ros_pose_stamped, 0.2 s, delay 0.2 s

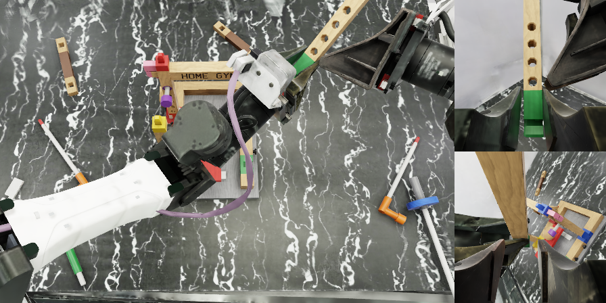R 377 -171 335, 53 83 -17, 51 -47 -72, 38. L 376 -134 325, 69 -67 28, -69 -72 -4, 20. Camera 61 -27 803, 34 0 -94, 4 -100 2
right_pose: {position: {x: 0.3767, y: -0.1707, z: 0.3351}, orientation: {x: -0.761, y: -0.073, z: -0.397, w: 0.508}}
right_gripper: {position: 0.0382}
left_pose: {position: {x: 0.3762, y: -0.1338, z: 0.3247}, orientation: {x: 0.552, y: -0.238, z: 0.745, w: 0.289}}
left_gripper: {position: 0.0200}

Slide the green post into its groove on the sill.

right_pose: {position: {x: 0.3935, y: -0.1570, z: 0.3427}, orientation: {x: -0.755, y: -0.073, z: -0.411, w: 0.507}}
left_pose: {position: {x: 0.3762, y: -0.1338, z: 0.3248}, orientation: {x: 0.552, y: -0.238, z: 0.745, w: 0.289}}
left_gripper: {position: 0.0061}
